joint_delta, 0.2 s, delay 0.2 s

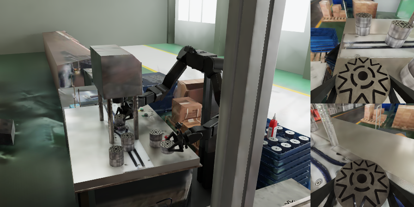R joints -42 -4 42 -56 -24 -3 22, 635 88 66, 79 50 -35, 53 -85 0, 75. L joints 9 -42 19 63 39 -36 -22, 485 550 65, 93 -11 -34, -10 -99 4, 74. Camera 1005 1739 780, -33 -88 -34, -94 35 0

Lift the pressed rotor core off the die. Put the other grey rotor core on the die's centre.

R495500497459501498499459 L504485519534507504501459
